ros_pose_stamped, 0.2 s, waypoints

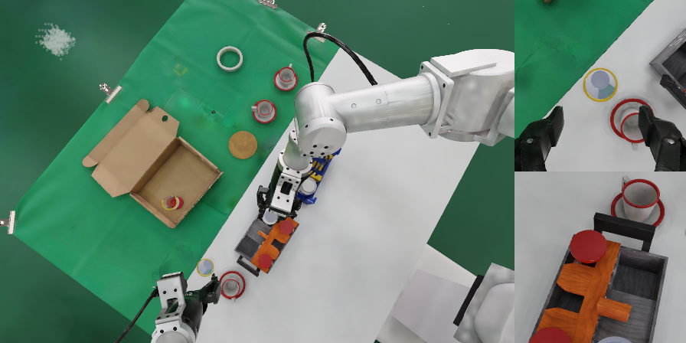R 359 68 132, -13 48 -87, 97 25 -1, 41. L 425 321 160, 12 -13 -98, -71 -70 0, 71. Camera 402 84 886, 8 -13 -99, -83 -55 0
right_pose: {position: {x: 0.3592, y: 0.0685, z: 0.1315}, orientation: {x: -0.590, y: -0.765, z: -0.155, w: 0.206}}
right_gripper: {position: 0.0413}
left_pose: {position: {x: 0.4250, y: 0.3207, z: 0.1598}, orientation: {x: 0.918, y: -0.385, z: 0.082, w: 0.035}}
left_gripper: {position: 0.0709}

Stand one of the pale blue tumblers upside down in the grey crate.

right_pose: {position: {x: 0.3597, y: 0.0699, z: 0.1181}, orientation: {x: -0.590, y: -0.765, z: -0.156, w: 0.205}}
right_gripper: {position: 0.0269}
left_pose: {position: {x: 0.4253, y: 0.3213, z: 0.1600}, orientation: {x: 0.919, y: -0.385, z: 0.082, w: 0.035}}
left_gripper: {position: 0.0728}
